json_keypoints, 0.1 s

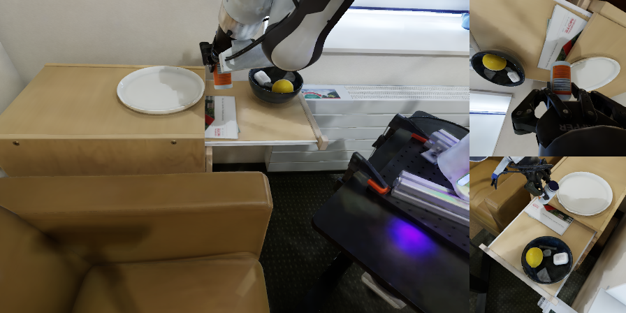R 594 182 166, 51 -20 -84, 40 92 3, 49. Camera 104 627 501, 48 -51 -71, -69 -72 6
{"arm": {"points": [533.1, 205.7, 266.9, 580.1, 150.4, 165.3, 607.9, 213.9, 167.3]}}

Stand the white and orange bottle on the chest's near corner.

{"arm": {"points": [506.4, 273.8, 249.8, 586.0, 230.9, 169.5, 596.3, 259.0, 170.3]}}
